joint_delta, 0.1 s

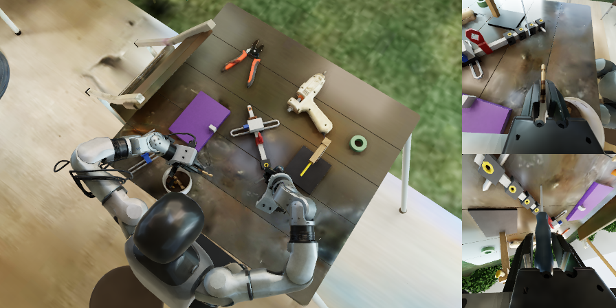R joints -96 -63 62 10 -34 -53 42, 342 -66 138, 38 41 -83, -23 91 34, 27. L joints -92 100 -108 -21 -65 -6 -38, 229 118 70, 19 -78 -60, -97 -25 2, 7. Camera 51 -151 1237, 23 19 -96, 61 -79 -1

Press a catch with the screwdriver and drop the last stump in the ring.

R550447495436606582538473 L498542499540548441359493
